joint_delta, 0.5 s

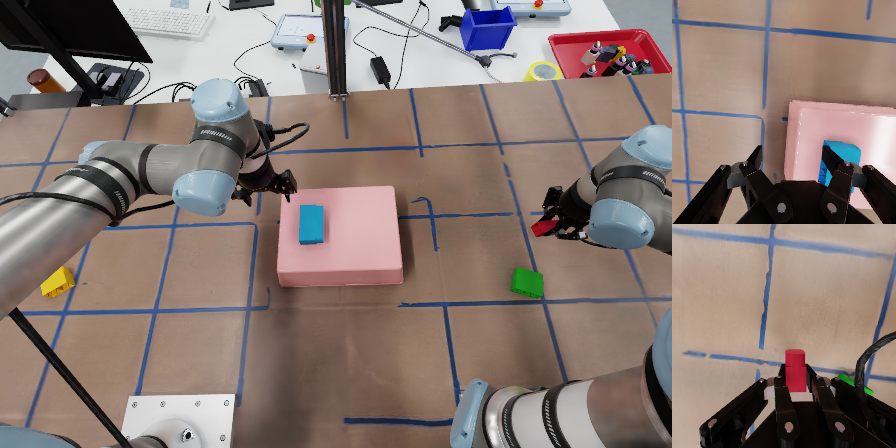R joints 59 -78 120 -133 -90 50, 482 -511 66, 0 0 -100, -99 -15 0, 30. L joints -98 -104 -102 -63 90 -12, 535 165 151, 0 0 -100, 8 -100 0, 88. Camera 173 -25 802, 41 5 -91, -1 -100 -5

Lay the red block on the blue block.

R500500500500500500470 L710485465549499622500
